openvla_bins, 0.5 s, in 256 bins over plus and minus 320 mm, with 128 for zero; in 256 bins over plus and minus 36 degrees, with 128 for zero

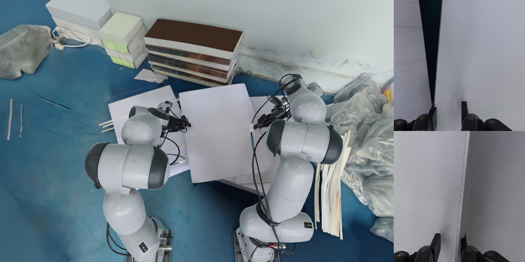R 330 -20 1228, -69 52 50, 66 18 73, 28. L -55 -24 1237, 65 14 74, 70 -49 -52, 31. Camera 1237, -1 -47 -88

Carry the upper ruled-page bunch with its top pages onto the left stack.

104 124 130 128 124 121 1 104 129 128 129 124 121 0
